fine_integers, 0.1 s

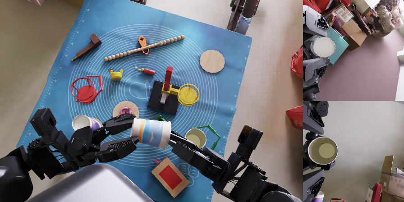R 267 31 310, 6 96 27, 30 24 -92, 82. L 249 87 321, 62 -73 29, -69 -32 65, 53. Camera 165 10 941, 25 12 -96, 43 -90 0
26698,3078,30968,-12996,-1502,-3008,8240,24853,8694,32074,13894,-872,12935,5289

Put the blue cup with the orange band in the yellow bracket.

26802,3386,31163,-12921,-1510,-3039,7808,24851,8693,32072,13903,-868,12923,1167
